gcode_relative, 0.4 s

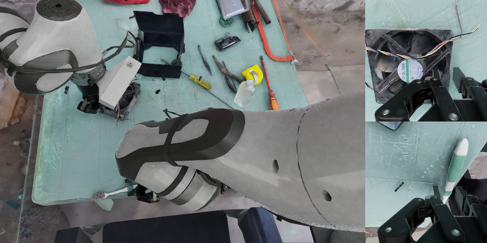R 222 82 15, -12 55 -83, -99 -17 3, 31. L 456 155 41, 0 0 -100, -87 50 0, 28. Camera 80 14 704, 42 -11 -90, -12 -99 7

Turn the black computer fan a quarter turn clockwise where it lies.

T1 G91 G1 X-0.4 Y-0.4 Z3.8 A0.0 B0.0 C0.0 S31.8
T2 G91 G1 X-0.2 Y0.4 Z-0.3 A0.0 B0.0 C0.0 S0.2
